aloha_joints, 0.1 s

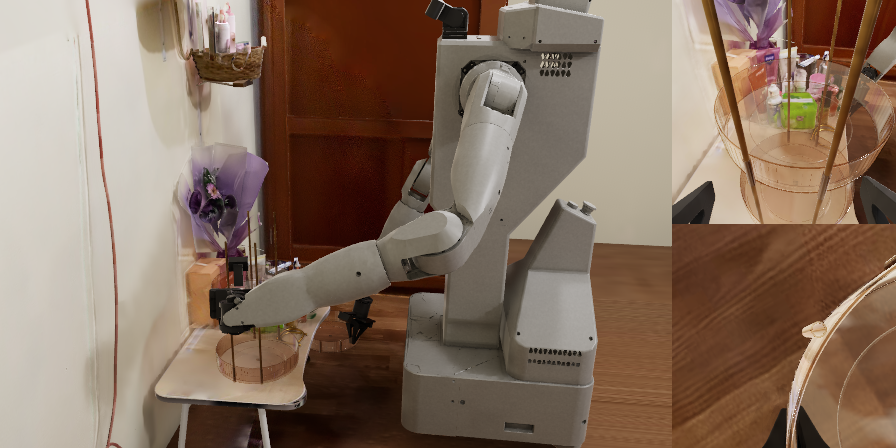R joints -21 -31 81 39 -27 1 17, 381 -272 35, 21 31 -93, 86 -50 3, 6. L joints 20 58 -31 -62 48 -19 81, 561 435 539, 21 -94 -29, -98 -21 0, 89. Camera 145 1791 1233, 13 -93 -34, -99 -14 0
[0.343, 1.006, -0.542, -1.075, 0.836, -0.327, 1.419, 0.99, -0.369, -0.538, 1.415, 0.680, -0.478, 0.010, 0.292, 0.07]

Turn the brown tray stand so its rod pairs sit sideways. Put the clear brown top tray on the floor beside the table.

[0.339, 1.005, -0.544, -1.077, 0.833, -0.330, 1.418, 1.00, -0.371, -0.521, 1.417, 0.651, -0.476, 0.022, 0.297, 0.00]
